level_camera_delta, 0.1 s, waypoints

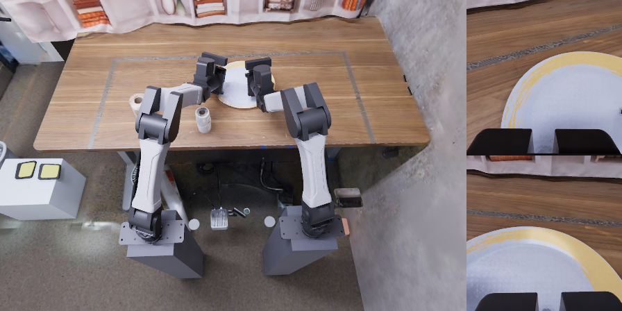R 76 840 786, -18 39 90, 98 -1 20, 0. L -53 839 781, 36 49 79, 92 -3 -40, 0. Camera 852, 0 88 48, 100 0 0

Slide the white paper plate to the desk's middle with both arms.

R462536480485486497500 L446528488485487507500
